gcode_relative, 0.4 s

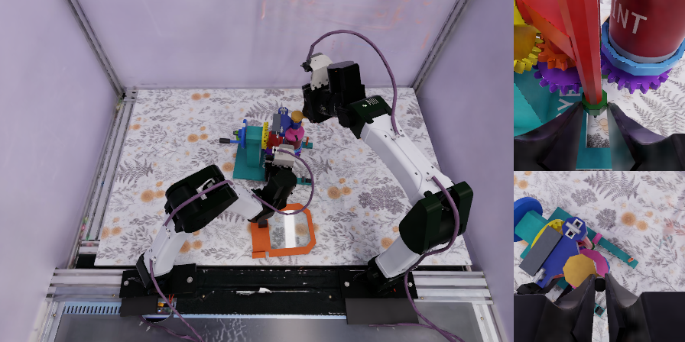R 411 -107 280, 70 43 -57, 51 -86 -3, 12. L 376 -38 70, 98 -8 -17, -9 -99 -5, 22. Camera -194 15 965, 51 2 -86, 1 -100 -1

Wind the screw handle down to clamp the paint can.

T1 G91 G1 X-10.7 Y4.3 Z-1.4 A0.1 B0.2 C-0.1 S0.0
T2 G91 G1 X0.0 Y0.0 Z0.0 A0.0 B0.0 C0.0 S0.0
